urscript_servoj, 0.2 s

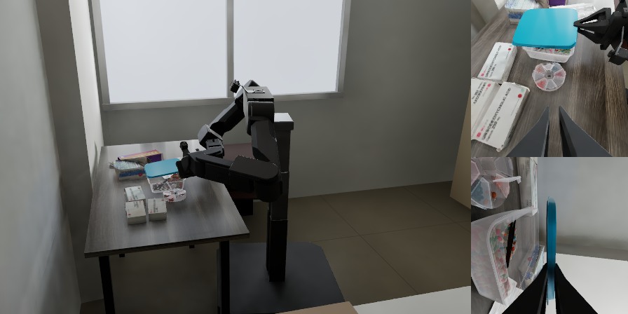R joints -40 25 95 -118 48 4 80, 457 8 114, 96 26 -8, 6 8 99, 8. L joints 3 -66 -9 115 71 -38 -47, 427 242 160, 31 -71 -63, -91 -42 3, 11. Torso joints 100. Base. Camera 298 1878 829, -5 -94 -34, -100 5 0
servoj([-0.6982, 0.4317, 1.6608, -2.0587, 0.8450, 0.0690, 1.4045]) # right
rq_move(236) # right
servoj([0.0495, -1.1503, -0.1623, 2.0125, 1.2472, -0.6639, -0.8176]) # left
rq_move(227) # left
set_torso([0.100])
set_base([0.000, 0.000, 0.0000])

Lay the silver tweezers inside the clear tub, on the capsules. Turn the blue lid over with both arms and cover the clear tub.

servoj([-0.6348, 0.4370, 1.6047, -2.0548, 0.8658, 0.0872, 1.3805]) # right
rq_move(255) # right
servoj([0.0581, -1.1523, -0.1664, 2.0135, 1.2439, -0.6729, -0.8183]) # left
rq_move(226) # left
